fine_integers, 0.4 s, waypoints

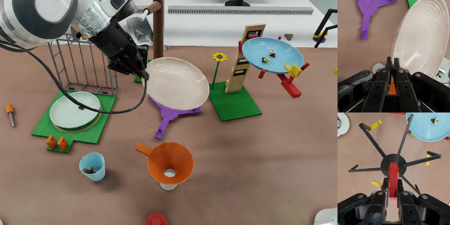R 397 -559 582, 0 0 -100, 94 34 0, 11. L 340 51 328, 4 -52 -85, -14 -85 51, 3. Camera -134 6 728, 65 -4 -76, -2 -100 3
39710,-55897,58174,-18008,-25734,56,1058,33975,5137,32818,25929,-1620,994,283

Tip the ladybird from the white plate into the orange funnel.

39709,-55906,58174,-18005,-25739,58,0,37965,5607,27034,25012,-190,1069,35
